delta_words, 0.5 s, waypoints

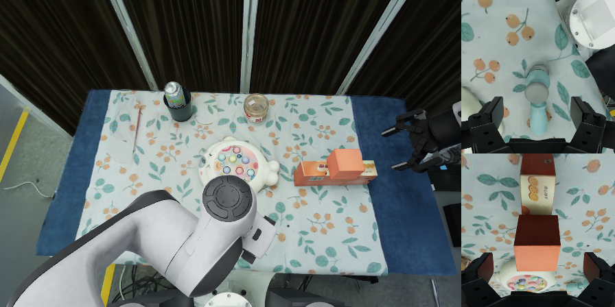R 398 619 282, -54 84 -2, 3 -1 -100, 85. L -6 684 92, 1 100 -1, -54 0 -84, 64. Camera 824, -1 91 41, 100 1 0

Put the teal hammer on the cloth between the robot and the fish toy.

done
